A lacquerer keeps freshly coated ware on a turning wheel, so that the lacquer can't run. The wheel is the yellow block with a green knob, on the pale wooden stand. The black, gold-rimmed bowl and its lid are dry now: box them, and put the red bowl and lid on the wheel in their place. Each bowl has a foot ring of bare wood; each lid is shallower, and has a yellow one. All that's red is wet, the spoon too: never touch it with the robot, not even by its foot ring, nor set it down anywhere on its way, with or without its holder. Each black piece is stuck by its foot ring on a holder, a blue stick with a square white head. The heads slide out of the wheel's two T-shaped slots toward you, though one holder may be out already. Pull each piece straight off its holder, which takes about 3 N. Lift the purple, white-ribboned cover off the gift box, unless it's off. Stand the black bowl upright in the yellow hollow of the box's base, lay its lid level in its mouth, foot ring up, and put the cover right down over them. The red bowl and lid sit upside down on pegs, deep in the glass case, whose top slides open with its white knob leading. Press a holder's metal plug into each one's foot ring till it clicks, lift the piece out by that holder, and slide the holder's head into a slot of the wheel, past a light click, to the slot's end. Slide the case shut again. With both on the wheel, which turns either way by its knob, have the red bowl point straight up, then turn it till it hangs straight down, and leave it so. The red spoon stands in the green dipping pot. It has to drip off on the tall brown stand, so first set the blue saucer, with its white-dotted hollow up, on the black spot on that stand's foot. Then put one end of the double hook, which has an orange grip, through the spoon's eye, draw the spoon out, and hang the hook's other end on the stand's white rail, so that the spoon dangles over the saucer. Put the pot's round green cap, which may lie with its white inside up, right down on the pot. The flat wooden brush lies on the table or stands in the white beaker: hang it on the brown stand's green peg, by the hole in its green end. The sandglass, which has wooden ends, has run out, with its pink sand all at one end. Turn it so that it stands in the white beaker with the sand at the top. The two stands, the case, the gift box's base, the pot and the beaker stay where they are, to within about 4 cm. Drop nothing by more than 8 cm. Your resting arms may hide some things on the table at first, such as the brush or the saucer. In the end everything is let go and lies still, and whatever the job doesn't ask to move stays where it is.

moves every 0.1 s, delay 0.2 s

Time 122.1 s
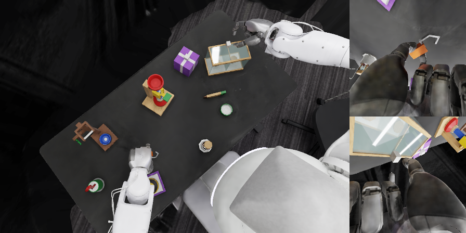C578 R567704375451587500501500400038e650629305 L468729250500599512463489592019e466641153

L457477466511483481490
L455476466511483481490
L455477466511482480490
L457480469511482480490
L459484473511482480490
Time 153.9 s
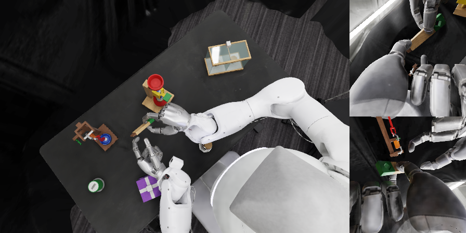C578 R472694280409538484535551421010e597673298 L468696265486464592433572518041e500689143

hold
hold
hold
hold
hold
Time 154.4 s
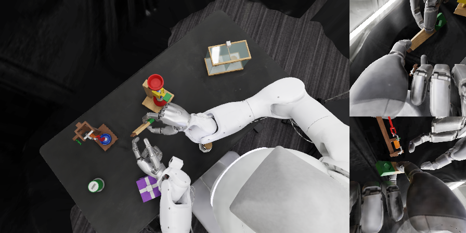C578 R472694280409538484535551421010e597673298 L468696265486464592433572518041e501690143

L499498505499499499500
L498496510
L497493516499499500500
L496492521498498499500e509512520
L497492517e513513517
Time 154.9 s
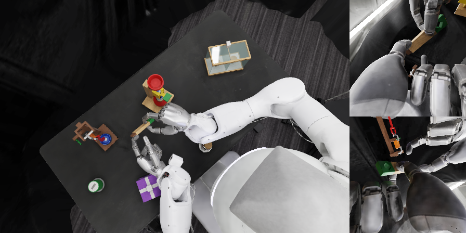C578 R472694280409538484535551421010e597673298 L467695269484465592433573516041e501691146

L498495512
L498498507500500500486
L499498504500500501486
L500499502500500500475e507504502
L500500501500500500483e507504501
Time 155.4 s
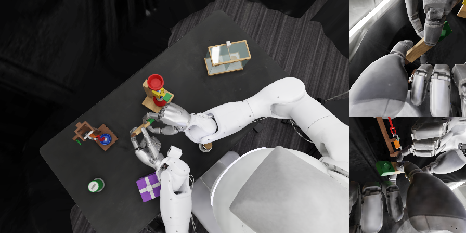C578 R472694280409538484535551421010e597673298 L466692274483466593434573515032e503695152

L500501500500500500490
L500501500500500500490
L500501500499500500490
hold
hold
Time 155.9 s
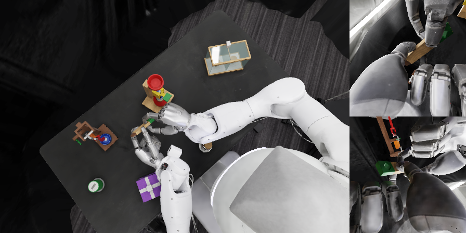C578 R472694280409539484535551421010e597673298 L466692275483466593433573515022e505696153

hold
hold
R500500500500500500514
R500500500500500500509
R500500500500500500505
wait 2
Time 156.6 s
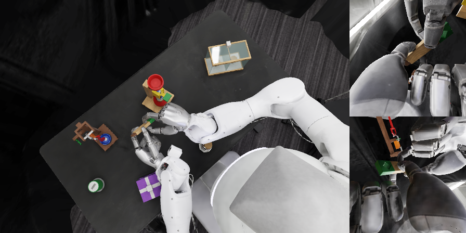C578 R472694280409539484535551421015e597673298 L466692275483467593434573514022e505695153

hold
R501500500500500500521
R503499500500500500521
R507498501500501500510e512510495 L494501496500499498490
R510497502e517513494 L489502492500499496490e505501494
R516495504 L477506483499499491490e503497486
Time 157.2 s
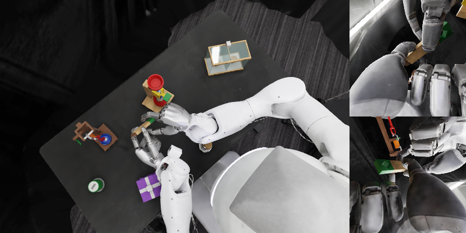C578 R473694280409538484535551421034e599673298 L466692275483467593434574514022e505695152

R522491505 L466509475498498487490
R518494504e523507498 L458511471498497486490
R512497503e519512492 L454512470498497485490
R507499501 L451513472498498486490
L449512475498498487490
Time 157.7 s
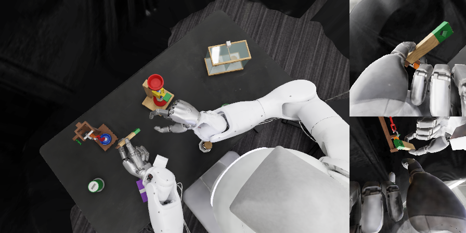C578 R481690281409538485534551421035e609677297 L449696263473474593450586510022e503692145

L448512476498498487490
Re504511490 L448511477498498488490
Re505513488 L446512484498497487490
L446511491498497485490
L449509498498497485490e472486522
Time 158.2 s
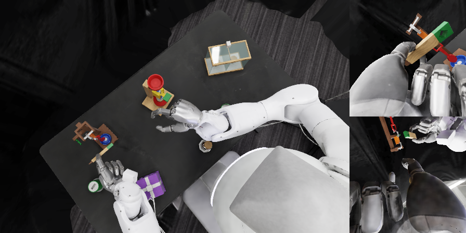C578 R482690282409538485534551421035e612680295 L421704250463486592474596504022e495685141

L453508504499497485490
Re504511489 L467504504499498489490
Re504512488 L482501503500499494490
L492502501500500497490
L498500502e496495500
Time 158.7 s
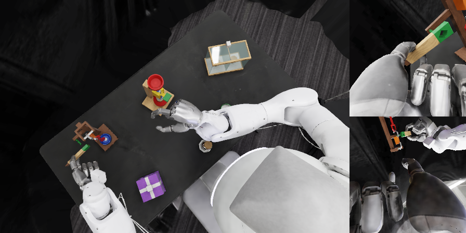C578 R482690282409538485534551421035e612682293 L398709249457499590498600500022e484679152

hold
hold
hold
hold
hold
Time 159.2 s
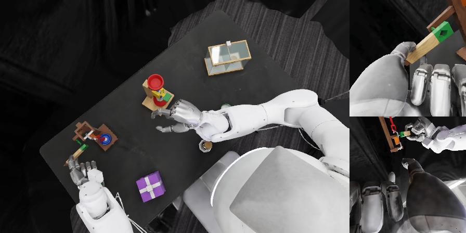C578 R482690282409538485534551421035e613683292 L397710249457500590500600500022e482678153

hold
L499500500
L498500501
L497500502500501499490
L497501502
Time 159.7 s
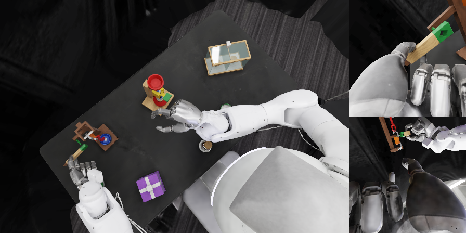C578 R482690282409538485534551421035e613683291 L396710249457499590499600500022e482678153

L497500501
L498500502e494492500
L498500502e493491500
L496499501499501500490
L496500502
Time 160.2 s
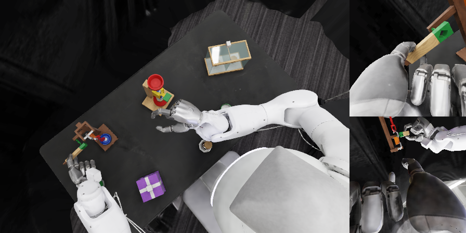C578 R482690282409538485534551421035e613683291 L395710250458500591501600500022e480676154

L497500501
L498500502
L498500502
L498500503
L498500503
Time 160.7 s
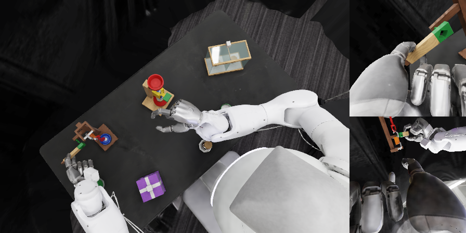C578 R482690282409538485534551421035e613683291 L394710251459501591501600500022e479674155

L498500502e495493501
L498500502e494492501
L496499501
L497500502
L498500503
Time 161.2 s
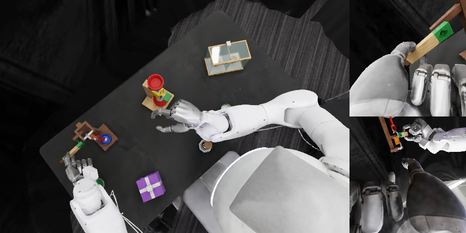C578 R482690282409538485534551421035e613683291 L393710252459501591501600500022e477673157

L498500503
L498500502
L498500502
L498500503
L498500503
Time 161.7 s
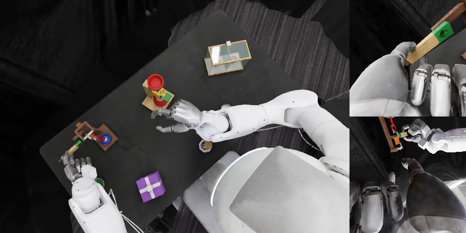C578 R482690282409538485534551421035e613683291 L391710253459501591501600500022e477672158

L498500502e496494501
Le496494500
L498498499
hold
hold
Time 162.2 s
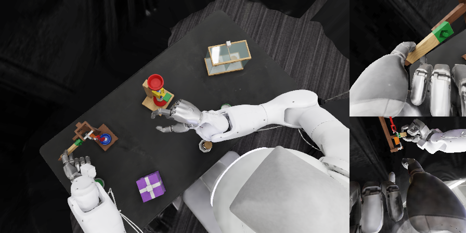C578 R482690282409538485534551421035e613683291 L391710254459501591501600500022e475671160

hold
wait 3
L500502500503499497490
L501504500505498494490
L502507500508497491490
L502509499512496487490
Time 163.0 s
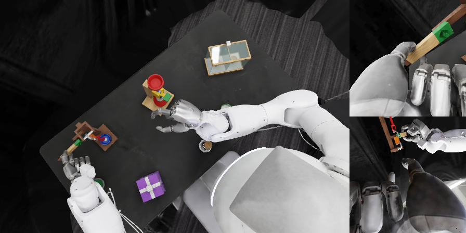C578 R482690282409538485534551421035e613683291 L390710254458499591504600502022e476672160

L503510500513496486490
L503509501512495487490
L504509501512495486490
L504509501513496486490e502503502
L504509502513496486490e501502502
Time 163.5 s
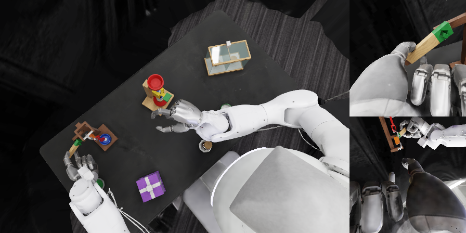C578 R482690282409538485534551421035e613683291 L392715254449491586526594525022e478676161

L504508502512495487490
L505508503513495487490
L505508503513496487490
L505508504514496488490
L505507505514495489490
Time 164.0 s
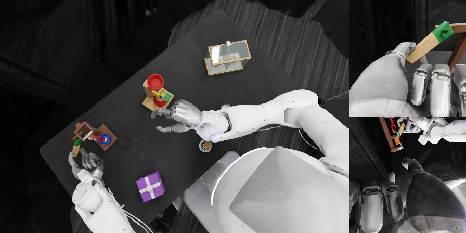C578 R482690282409538485534551421035e613683291 L394720255439485578544575549022e481679164

L506507505514495488490
L506507505515496488490e504504506
L505505505511497491490e501501504
L503502503507498494490
L501501501503499497514
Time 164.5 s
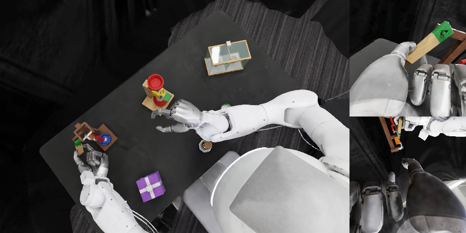C578 R482690282409538485534551421035e613683291 L397723258429480568553549569022e484683167

L500501500501499500509
L500501500500500500505
hold
hold
hold
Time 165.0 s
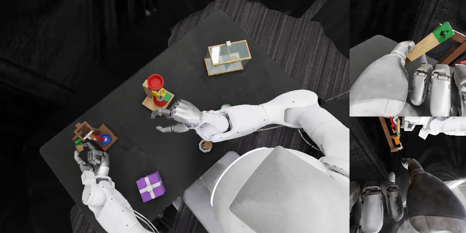C578 R482690282409538485534551421035e613683292 L397724258428480566554544572028e484683168

hold
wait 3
R506503499499498498500 L501500499500500500516
R512506497498497497500 L502500498500500500516
R527514495497494493500 L505502495500500500508
R539521493495491490500 L507503493
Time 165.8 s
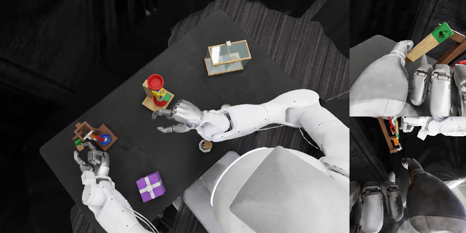C578 R484691281410540483537549421035e616682292 L398724258428480566554544572038e485683167

R547525493494489488508 L512504488
R552527491494488487508 L517504484
R553527491494489487508 L514505485
R553527491494489486505 L509504490e502498483
R553527491494488486506 L504501495e498496491
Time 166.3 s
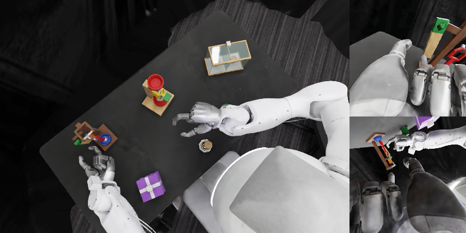C578 R507702276425553462560532426043e634673296 L404726253428480567554544572042e488685159

R553528491494488487505 L501500498
R549525491494489488506
R544522492494490489500
R531516495496493492500
R518510498498496495500
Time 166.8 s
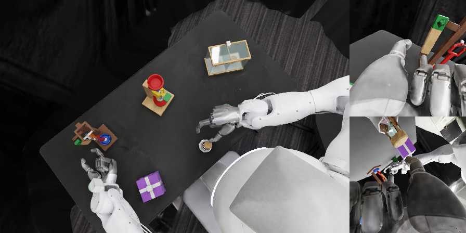C578 R534716271449563441579507440051e649661297 L405726251428480566554544572042e488685156

R508504499
R502501500
hold
hold
hold
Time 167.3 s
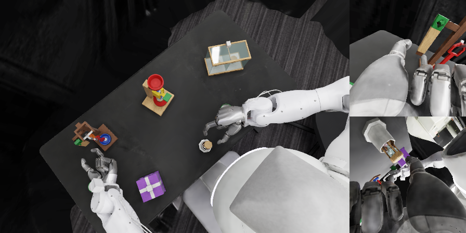C578 R541720270457564437583500444052e652658297 L405726251428480566554544572042e488685156

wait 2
R498504496
R495508493
R492513489
R490516486
R492512488
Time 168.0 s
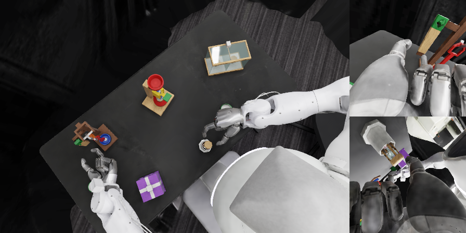C578 R539722268457564437583500444052e651660297 L405726251428480566554544572042e488685156

R494508492
R496505495500501500484
R497503497500501500484
R499501499500500500475
R500500500501500500483
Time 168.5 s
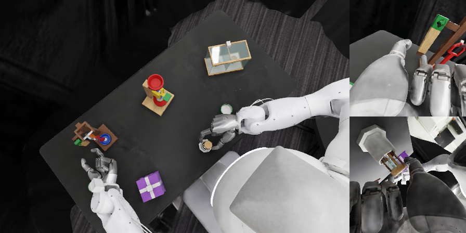C578 R536727263457564437583500444041e648665296 L405726251428480566554544572042e488685156

R500500500501500500489
R500500500500500500489
R500500500500500500489
R499493500
R499485500
R500477501
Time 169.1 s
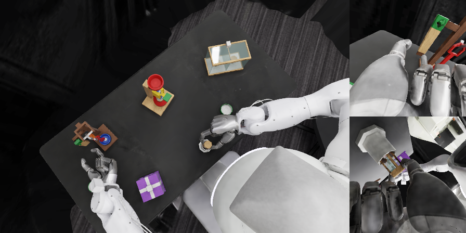C578 R536727262457565437583500444032e648665296 L405726251428480566554544572042e488685156

R501473501
R500476501
R500481500
R500490500
hold
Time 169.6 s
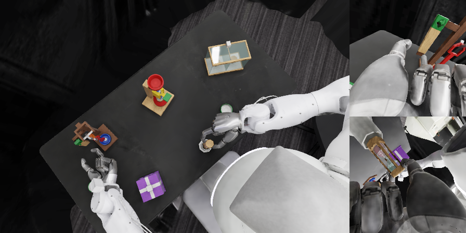C578 R536715263457565437583500444032e650660297 L405726251428480566554544572042e488685156

hold
hold
R497494503499500503490 L506496499500501501500
R493487505499500505490 L511492498501502502500
R485471510498501511490 L524483496501505503500
R479457515497501517490 L535475494501508505500
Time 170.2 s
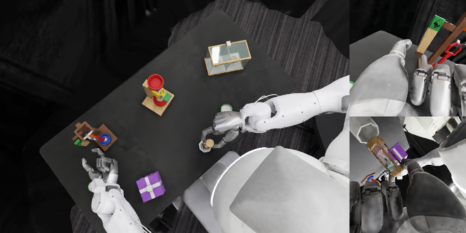C578 R535712263455563436583502444032e650659298 L407725251429479567554544571042e488684153

R476451518497501519490 L541472492501509506500
R474448519497502520490 L546468492501510506500
R475450518497502519490 L548469492501510506505e500474463
R476453517497501518490 L548470493502510506505e498471467
R483467511498500513490 L550477498503508506500
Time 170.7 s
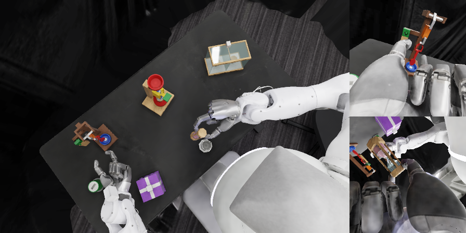C578 R523688272437542435577524441032e648660299 L428710248443470576561548564043e491679136

R490480506499500508490 L553482502504507506500
R496491503500501504490 L555487505504505505500
R499498501 L556490507505504505500
L558491509506504505500
Re499496503 L557490509506504505500
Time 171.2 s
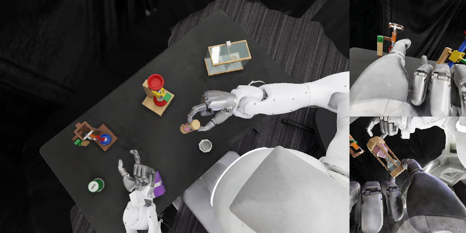C578 R517676276430529435571535439032e643663300 L456698249457459580563550559046e494671125

Re499496503 L557492510507504505505
L556494512508505505505
L554500517511507506505
L553506522514508508500
L548508524514509507500
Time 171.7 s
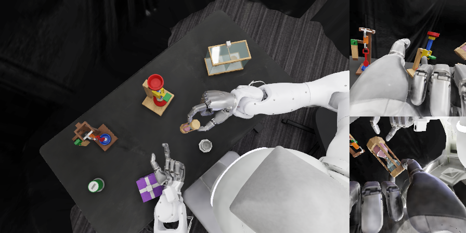C578 R517676277430529435571535439032e643662300 L487695255469444577563549560050e500678126

L543509523513509507500e510525531
L530506516509506505500e505516523
L518502510506504503500
L508501504503502502500
L502500501
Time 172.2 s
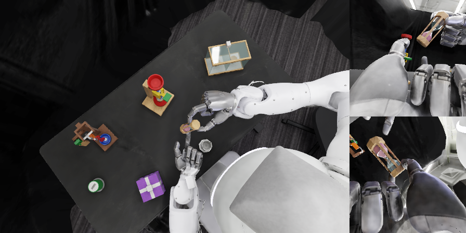C578 R517676276430529435571535439032e643662301 L508699266487426566566543561051e507691138

hold
hold
L500496504
L500491508501500499500
L499486513
L498483517501501498500
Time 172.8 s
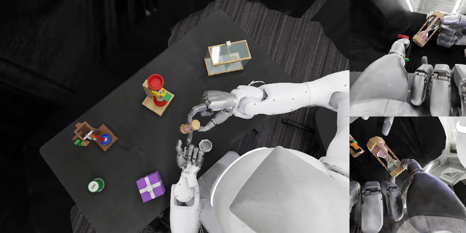C578 R517676276430529435571535439032e643662301 L509698267488425565566543561051e507692140

L498486514
L499490509
L499494505499500500485
L499496503500499500485
L500499502500500500474
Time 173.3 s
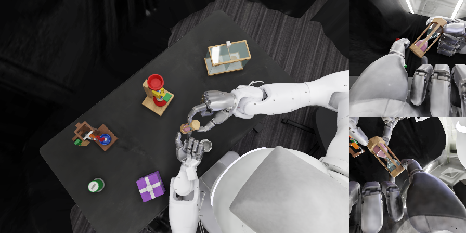C578 R517676276430529435571535439032e643662301 L509691274487424564568541561048e507694145

L500500501500500500482
L500500500500500500487
L500500500500500500488
L500500500500500500488
hold
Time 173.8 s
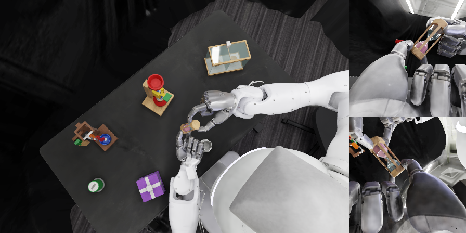C578 R517676276430529435571536439032e643662301 L508690274487424564567541562033e507694145

hold
hold
hold
R500500500500500500514
R500500500500500500509
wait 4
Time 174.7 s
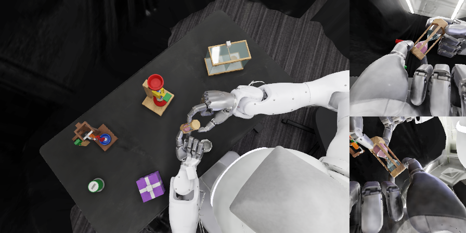C578 R517676276430529435571536439038e643662301 L508690274487424564567541562033e507694145

R501499501500500500517
R502499502500500500517
R507497506500499500509
R510495509
R516495515 L502500501501500503490
R522494519500501499500 L505500501502501506490
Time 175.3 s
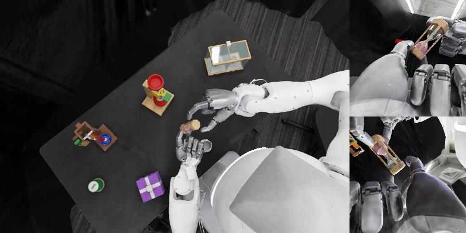C578 R519675278430529435571535440053e645659301 L508690274487424564567541562033e507694146

R527515521504504491505 L510498502505502514490
R531537520508505484505 L515497503508503520490
R533546519508506481507 L518496504509503524490
R533546519508507481506 L520497505510503526490
R533546519509507481507 L520497505510503526490
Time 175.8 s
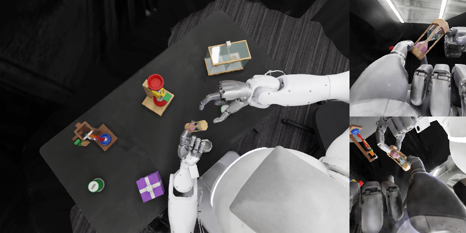C578 R532683288433544441573528438058e655649299 L514690275509418557558551564033e505694149

R533546519509507481505 L520496504510503527490
R533546519509506481507 L518497503510503527490
R533546519509506481506 L515498503510504527490
R533546519509507481508 L511501502511504527490e484493514
R533546518508507482505 L508502501511503527490
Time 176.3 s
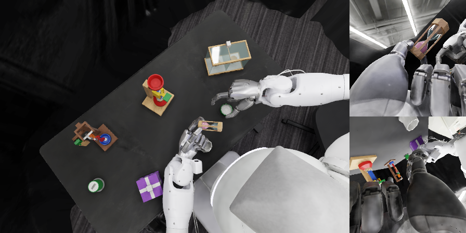C578 R550708299448575459572513432068e661640296 L524688277554426541532562571033e501694156

R531542517508506483506 L505504499510503527490
R528539516507506484505 L502505499510503527490
R519527511505504489500 L502505499510504527490
R511516505503502494500 L502505498510504527490
R505507502501501497500 L502507496510503527490
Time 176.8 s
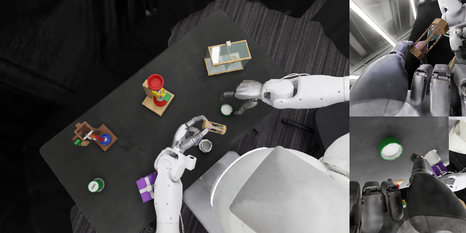C578 R566730308470593476566502425077e662640296 L528690277587457524506557582033e493690161

R501502501 L503508495510503527490
L503513492510503526490
L503516489510504526490e485486495
L505520485510504527490e485485492
L504521483511503527490
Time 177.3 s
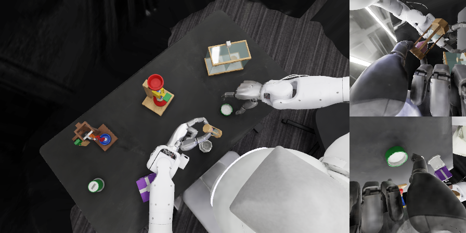C578 R568733309474594478565500424077e661641296 L530696274599502514486538591033e487685162

L505523483510503527490
L505523483510503527490
L504520485509503524490
L504518486508503522490
L503513490506502515490
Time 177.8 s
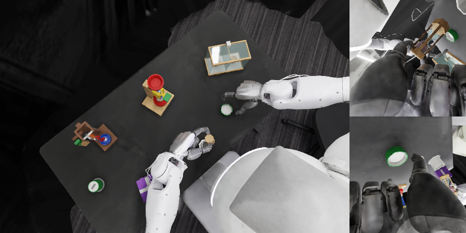C578 R568733309474594478565500424077e661641296 L534707265586549513479511597033e482679156

L501508494503501509490
L500503497501500504490
L500501500
hold
hold
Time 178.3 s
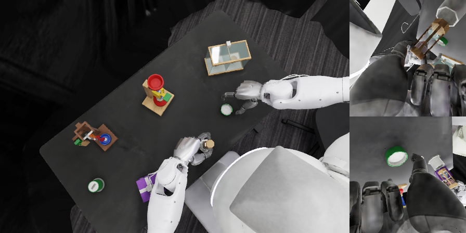C578 R568733309474594478565500424078e661641296 L535713261575564515481500598033e481677153

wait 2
L500503500500500498490
L501506500499500496490
L501510500499500497490
L501514500
L501517500
L501517500
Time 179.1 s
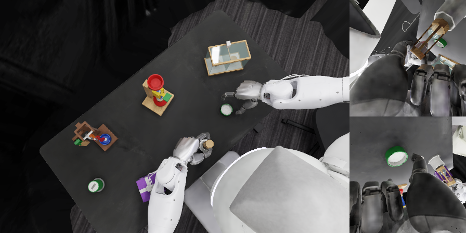C578 R568733309474594478565500424078e661641296 L535717262577562514480502598033e483679154

L501516500
L501516500
L500512500
L500507500
L501503500500500499514
